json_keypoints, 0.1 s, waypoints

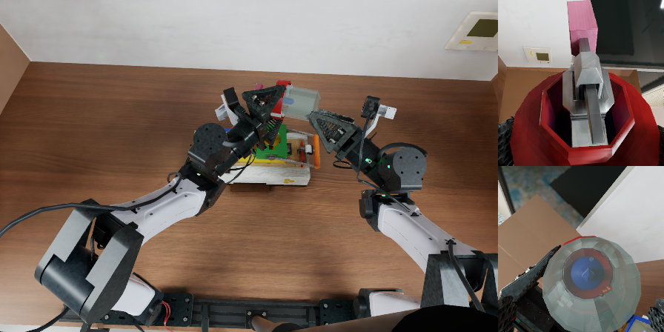R 350 -106 313, 60 77 21, 63 -29 -73, 85. L 382 -26 309, 70 -70 17, -6 17 98, 80. Camera -32 33 836, 45 0 -89, 3 -100 2
{"right": {"points": [278.2, -198.8, 288.3, 317.0, -90.7, 351.2, 382.7, -120.9, 275.0]}, "left": {"points": [298.4, 57.1, 289.2, 379.2, -17.8, 358.1, 385.2, -35.1, 259.8]}}

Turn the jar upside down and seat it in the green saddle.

{"right": {"points": [285.3, -193.8, 287.5, 326.3, -86.6, 351.0, 391.9, -118.6, 274.3]}, "left": {"points": [299.4, 58.0, 288.8, 379.1, -19.0, 353.1, 384.8, -34.4, 264.8]}}
